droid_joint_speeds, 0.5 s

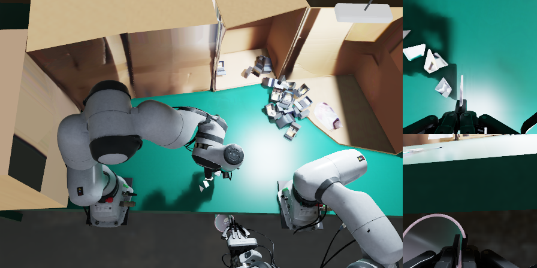R joints 22 -78 139 -125 20 122 138, -99 -131 -110, 92 11 -37, 9 -99 -9, 7. L joints -78 15 -2 -137 28 150 158, 118 -74 44, 23 3 -97, 96 14 23, 3. Camera -300 29 1284, 42 -1 -91, 2 -100 1

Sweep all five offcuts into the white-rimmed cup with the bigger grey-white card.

[0.00, 0.00, 0.00, 0.00, 0.00, 0.00, 0.00, 1.00, 0.00, 0.00, -0.01, 0.00, 0.00, 0.00, 0.00, 1.00]
